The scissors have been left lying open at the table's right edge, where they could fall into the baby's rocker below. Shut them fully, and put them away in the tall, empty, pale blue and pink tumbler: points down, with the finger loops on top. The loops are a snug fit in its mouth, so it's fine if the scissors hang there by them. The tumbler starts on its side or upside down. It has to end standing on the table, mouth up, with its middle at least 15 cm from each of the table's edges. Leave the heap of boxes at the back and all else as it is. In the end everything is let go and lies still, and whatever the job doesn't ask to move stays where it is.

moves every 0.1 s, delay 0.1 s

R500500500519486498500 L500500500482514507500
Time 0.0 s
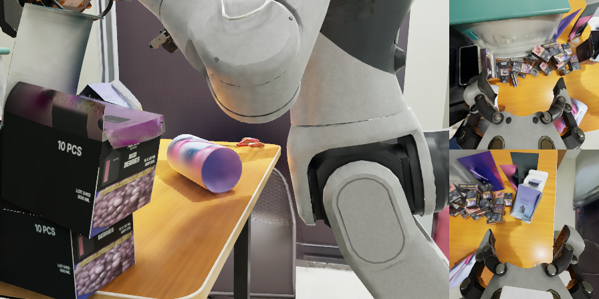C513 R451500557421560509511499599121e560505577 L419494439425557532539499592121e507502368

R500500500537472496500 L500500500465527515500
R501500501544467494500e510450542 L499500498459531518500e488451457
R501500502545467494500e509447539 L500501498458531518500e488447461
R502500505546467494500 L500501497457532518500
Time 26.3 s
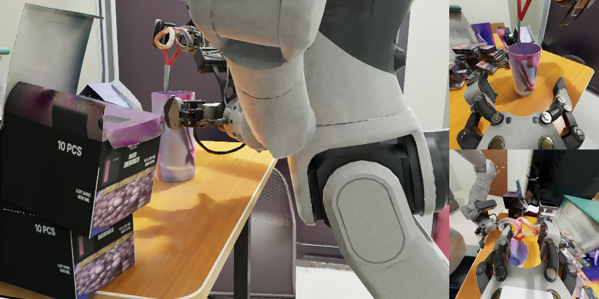C513 R469496488476501403405480524055e521432582 L483530471442499582582500558119e508487353

R498532500
R499531500
R500518499
R501515499
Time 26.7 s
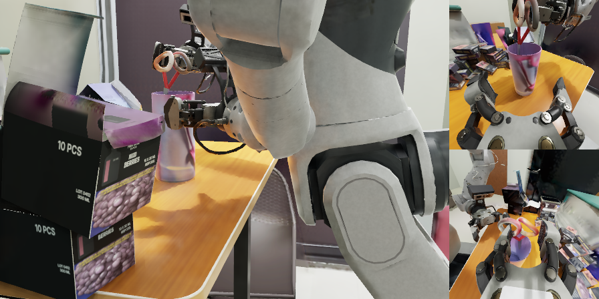C513 R468506488475501403405480524055e517441581 L483530471442499582582500558119e508487353

R500515500
R500516500
R500513500
R500510499e500510501
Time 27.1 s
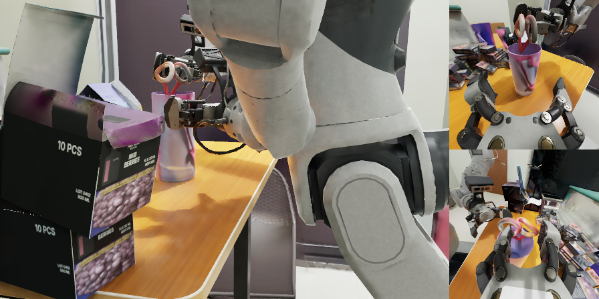C513 R469512488475501403405480524055e516444581 L483530471442499582582500558119e508487353

R500508499e501509502
R499506501
R499507501
R499507501
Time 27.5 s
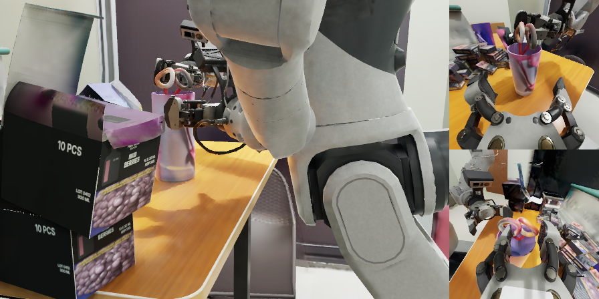C513 R469514488475501403405480524054e515447581 L483530471442499582582500558119e508487353

R500507500
R500505500
R500503499
hold
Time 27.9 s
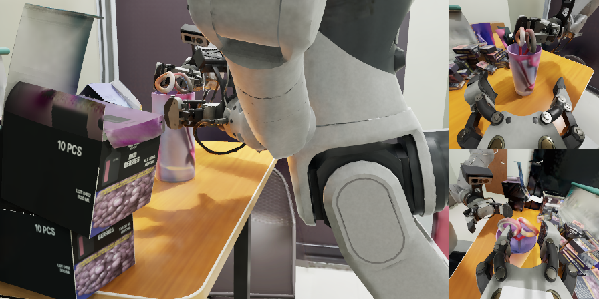C513 R469516488475501403405480524054e515449580 L483530471442499582582500558119e508487353

hold
hold
hold
R497500500500500500514
R496499501500500500509
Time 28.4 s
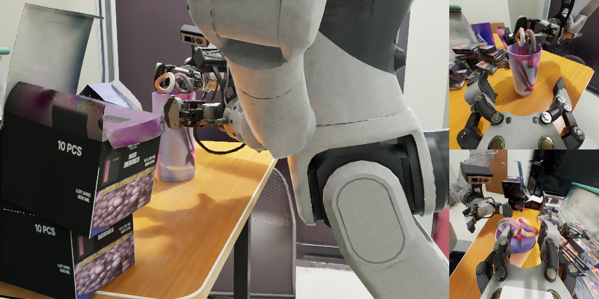C513 R468516488475501403405479524055e514449580 L483530471442499582582500558119e508487353

R495502501500500500515
R495505501500500500508
R497504505500500499507
R500502509
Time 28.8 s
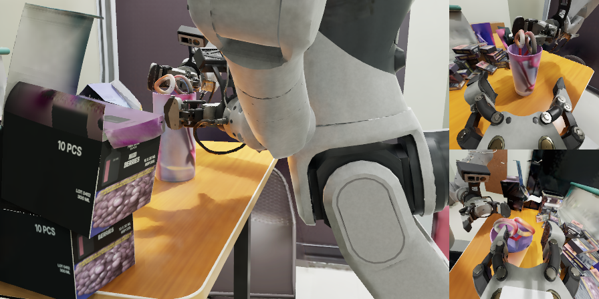C513 R467517488475500403405480524070e514449580 L483530471442499582582500558119e508487353

R503501517501500500505
R503499522
R504497528500501500514
R506495531500501500512e521496516
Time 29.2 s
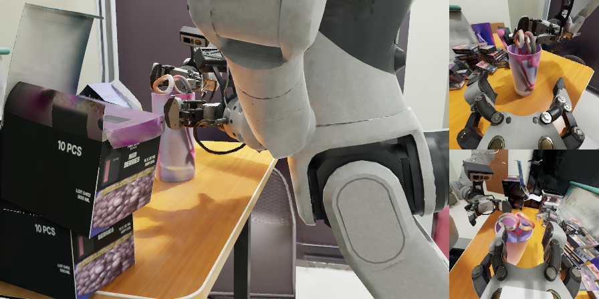C513 R468516496476500403405480523079e518448583 L483530471442499582582500558119e508487353

R506491531501501500524e525494517
R504486528500501500519
R503486523500501500512
R505484527500501500520
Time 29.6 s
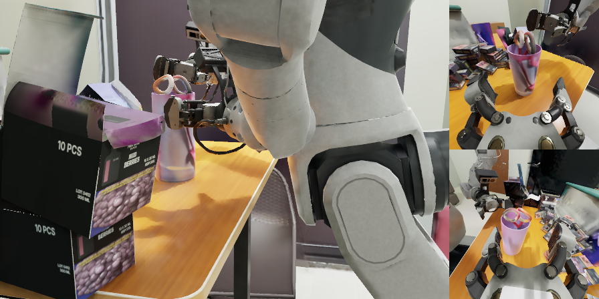C513 R471512506476501403405480523103e526445588 L483530471442499582582500558119e508487353

R508479532500501500519
R504485522500501500512
R500494508e511500505
Re505503503
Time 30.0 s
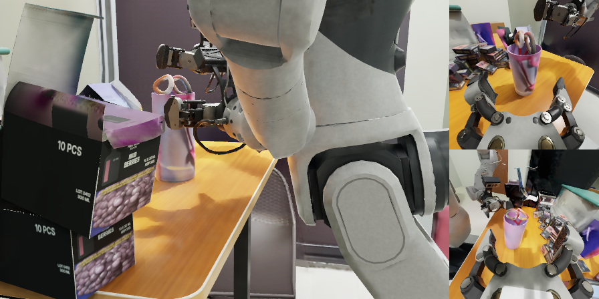C513 R473507514476501403405480523120e532441591 L483530471442499582582500558119e508487353

hold
hold
hold
hold
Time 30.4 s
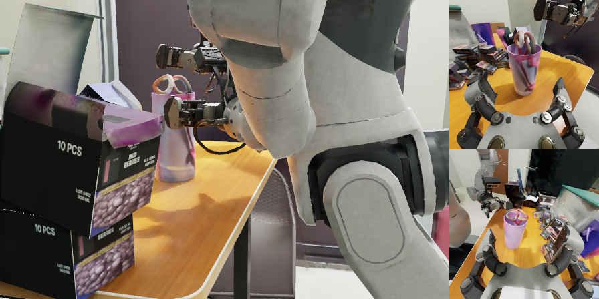C513 R473507514476501403405480524120e533442591 L483530471442499582582500558119e508487353

hold
hold
hold
hold
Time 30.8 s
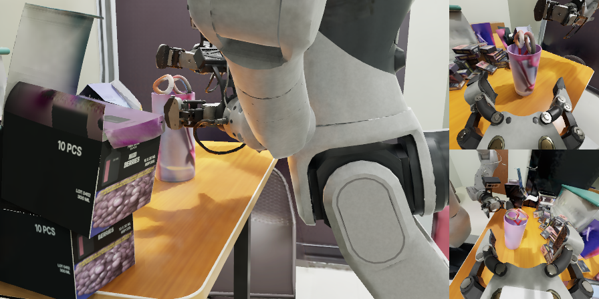C513 R473507514476501403405480524120e533442591 L483530471442499582582500558119e508487353

hold
hold
hold
hold
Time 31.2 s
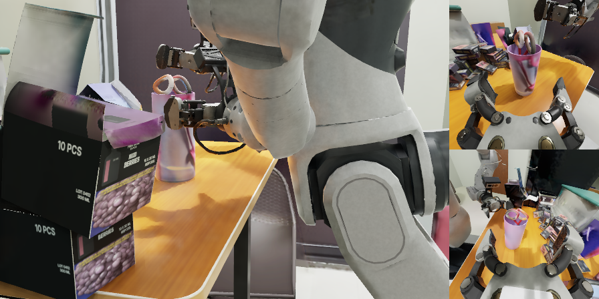C513 R473507514476501403405480524120e533442591 L483530471442499582582500558119e508487353

hold
hold
hold
hold
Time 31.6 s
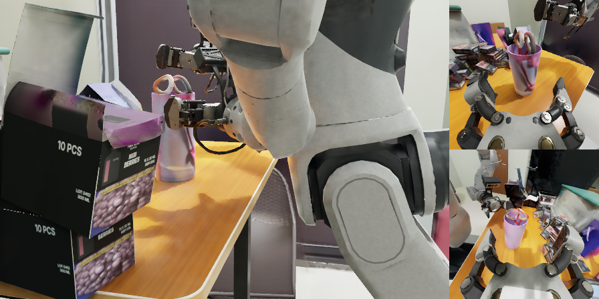C513 R473507514476501403405480524120e533442591 L483530471442499582582500558119e508487353

done
